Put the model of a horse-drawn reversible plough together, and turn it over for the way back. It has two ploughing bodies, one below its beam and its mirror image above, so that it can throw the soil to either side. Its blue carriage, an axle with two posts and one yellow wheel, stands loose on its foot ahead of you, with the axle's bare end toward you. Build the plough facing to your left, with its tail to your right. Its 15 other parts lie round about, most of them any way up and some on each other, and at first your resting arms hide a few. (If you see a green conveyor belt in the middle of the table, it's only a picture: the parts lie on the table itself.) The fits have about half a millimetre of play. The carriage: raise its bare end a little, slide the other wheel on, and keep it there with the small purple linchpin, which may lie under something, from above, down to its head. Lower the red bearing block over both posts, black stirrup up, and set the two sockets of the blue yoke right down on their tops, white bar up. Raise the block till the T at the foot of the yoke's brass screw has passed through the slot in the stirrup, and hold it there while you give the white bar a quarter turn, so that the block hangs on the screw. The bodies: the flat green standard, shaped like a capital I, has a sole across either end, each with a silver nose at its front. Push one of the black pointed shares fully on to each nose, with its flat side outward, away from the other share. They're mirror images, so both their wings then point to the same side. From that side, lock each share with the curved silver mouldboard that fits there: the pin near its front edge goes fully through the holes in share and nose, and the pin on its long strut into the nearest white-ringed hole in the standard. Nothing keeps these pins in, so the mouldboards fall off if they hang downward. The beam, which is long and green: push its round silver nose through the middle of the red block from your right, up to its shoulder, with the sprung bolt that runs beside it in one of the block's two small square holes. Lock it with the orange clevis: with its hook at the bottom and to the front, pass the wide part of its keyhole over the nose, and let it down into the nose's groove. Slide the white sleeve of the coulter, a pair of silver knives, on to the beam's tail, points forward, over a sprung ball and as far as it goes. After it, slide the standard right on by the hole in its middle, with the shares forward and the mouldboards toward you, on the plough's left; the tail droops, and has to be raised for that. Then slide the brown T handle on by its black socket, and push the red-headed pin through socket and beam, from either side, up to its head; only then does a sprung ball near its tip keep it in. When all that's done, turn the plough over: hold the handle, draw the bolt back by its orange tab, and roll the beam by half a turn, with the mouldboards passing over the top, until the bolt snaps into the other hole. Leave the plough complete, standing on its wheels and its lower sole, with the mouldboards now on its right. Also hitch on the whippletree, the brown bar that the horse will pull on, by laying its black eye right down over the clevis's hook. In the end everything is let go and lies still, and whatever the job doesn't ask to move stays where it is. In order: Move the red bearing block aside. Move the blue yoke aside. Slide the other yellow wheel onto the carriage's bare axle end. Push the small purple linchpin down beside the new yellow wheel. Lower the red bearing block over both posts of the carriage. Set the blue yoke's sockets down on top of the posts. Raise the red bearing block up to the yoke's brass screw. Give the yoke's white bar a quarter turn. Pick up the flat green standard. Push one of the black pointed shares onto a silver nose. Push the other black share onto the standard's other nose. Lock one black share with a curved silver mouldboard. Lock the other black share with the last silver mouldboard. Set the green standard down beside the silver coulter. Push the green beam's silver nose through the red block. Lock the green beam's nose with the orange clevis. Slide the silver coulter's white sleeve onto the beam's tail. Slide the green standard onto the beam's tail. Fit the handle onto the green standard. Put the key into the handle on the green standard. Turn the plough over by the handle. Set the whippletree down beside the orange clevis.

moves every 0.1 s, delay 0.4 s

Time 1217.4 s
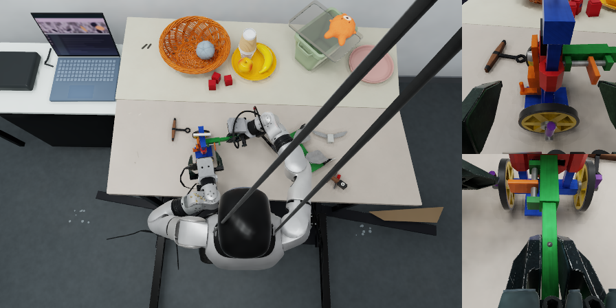C572 R497743342425565488484500599011e549704306 L478737328483533593598505517081e445734271

hold
hold
hold
L500501502500500500460
